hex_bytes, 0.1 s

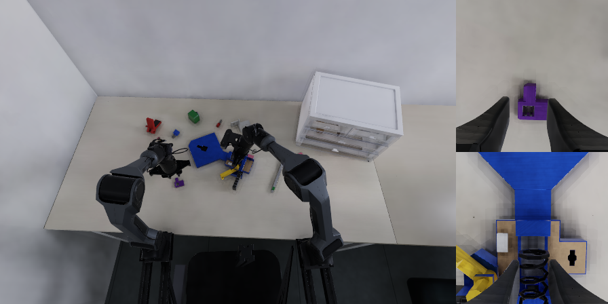R 31 923 463, -23 97 9, 39 1 92, 23. L -240 936 376, 0 100 0, 96 0 28, 30. Camera 992, -1 89 46, 100 1 0

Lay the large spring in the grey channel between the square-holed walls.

7FE7FA804800800800E13800800800800800800B00
